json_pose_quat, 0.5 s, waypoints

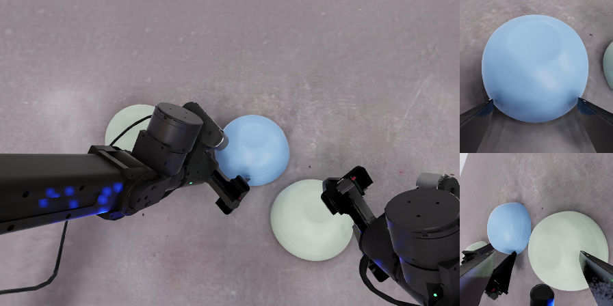R 279 -143 107, 69 28 -67, -43 -59 -69, 88. L 382 25 25, 47 -53 -71, -74 -67 1, 88. Camera 79 4 604, 49 3 -87, 5 -100 0
{"right": {"position": [0.279, -0.143, 0.107], "rotation": [0.288, -0.843, 0.351, -0.289], "gripper": 0.088}, "left": {"position": [0.382, 0.025, 0.025], "rotation": [0.158, 0.845, -0.374, 0.347], "gripper": 0.088}}

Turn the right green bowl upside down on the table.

{"right": {"position": [0.313, -0.145, 0.114], "rotation": [0.270, -0.909, 0.174, -0.265], "gripper": 0.089}, "left": {"position": [0.408, -0.026, 0.026], "rotation": [0.185, 0.813, -0.434, 0.341], "gripper": 0.089}}
